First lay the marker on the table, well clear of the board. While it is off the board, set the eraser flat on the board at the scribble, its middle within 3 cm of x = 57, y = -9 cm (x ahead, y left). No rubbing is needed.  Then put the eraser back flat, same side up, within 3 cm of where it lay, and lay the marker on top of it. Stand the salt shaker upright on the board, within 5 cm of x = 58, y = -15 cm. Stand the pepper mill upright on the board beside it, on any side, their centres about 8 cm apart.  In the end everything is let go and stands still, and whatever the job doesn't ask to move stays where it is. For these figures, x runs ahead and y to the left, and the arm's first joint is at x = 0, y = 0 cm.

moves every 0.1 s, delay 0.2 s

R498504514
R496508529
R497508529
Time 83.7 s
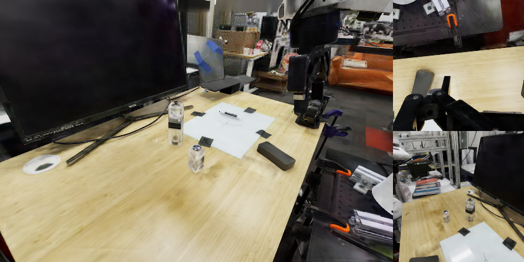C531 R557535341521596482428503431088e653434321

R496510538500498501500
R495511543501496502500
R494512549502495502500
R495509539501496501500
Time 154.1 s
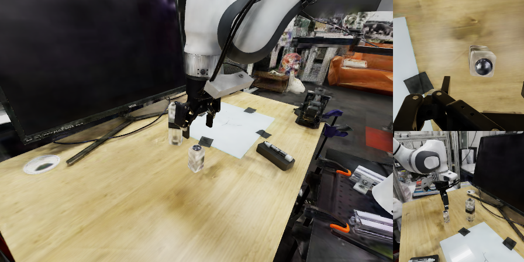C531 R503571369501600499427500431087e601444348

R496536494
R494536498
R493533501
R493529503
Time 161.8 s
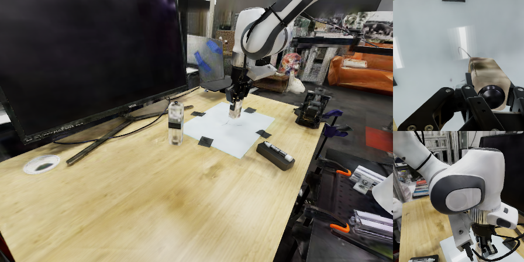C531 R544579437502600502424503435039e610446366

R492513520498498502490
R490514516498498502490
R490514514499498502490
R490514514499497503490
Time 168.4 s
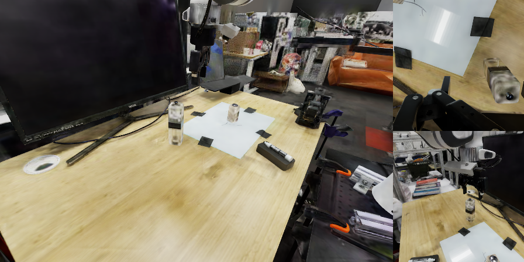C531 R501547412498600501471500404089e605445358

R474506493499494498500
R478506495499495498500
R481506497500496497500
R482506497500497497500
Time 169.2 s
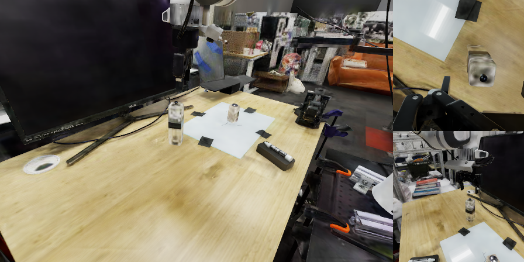C531 R490548404498600501481500402089e598449359

R488508500
R487509499
R489508499
R490507501
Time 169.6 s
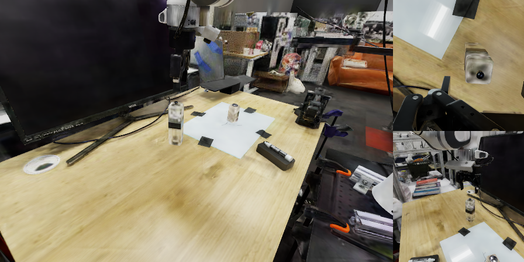C531 R487549403498600500482500402089e597450359

R492506502
R493505503
R494504503
R494504503
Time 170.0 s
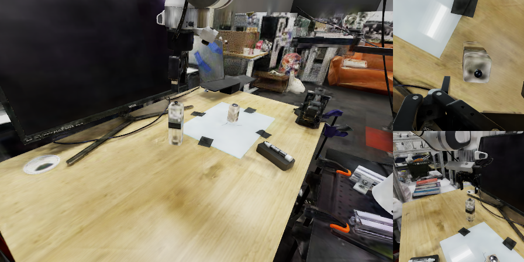C531 R486550402498600500482499402089e595451360

R493503502
R493502502
R495500502
R497498501
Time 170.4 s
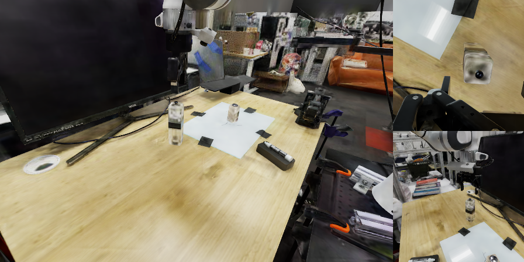C531 R486551402500600499482500402089e594453360

R500497501
R501498500
R502499500
R503500499
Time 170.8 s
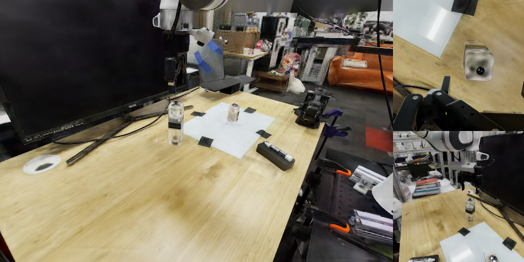C531 R484551403501600499482500402089e593454361

R503500499
R503500499
R503500499
R503500499
R503500499
R502513499500499500492
R501525500501498500492
R500536500501498501495
R497541501
R495540502
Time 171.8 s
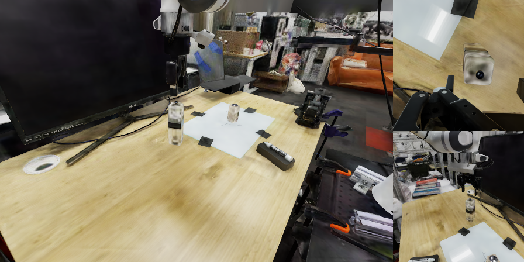C531 R485553402502600499482500402080e593454361

R495528503
R494522504
R494518504
R494516503
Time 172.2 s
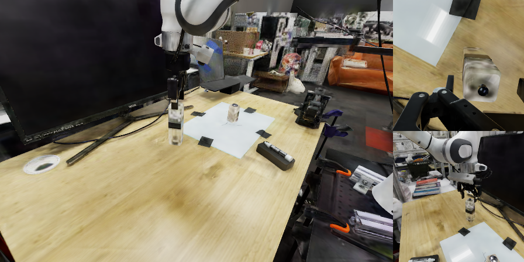C531 R486564402502600499483500401080e591457362

R494516503
R494515503
R494514503
R495514503
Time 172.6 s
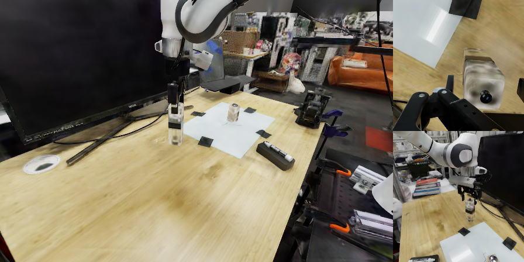C531 R486568402502600499483500401080e590458363

R495514503
R495512503
R494509503
R494506503
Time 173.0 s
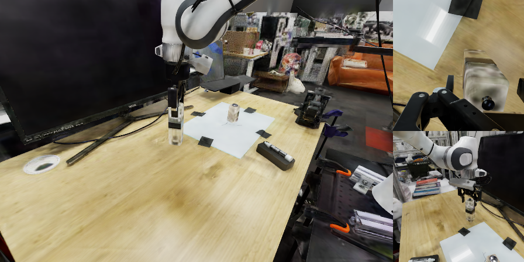C531 R486571402502600499484500401080e589459363

R494505503
R494504503
R494504504
R496504503
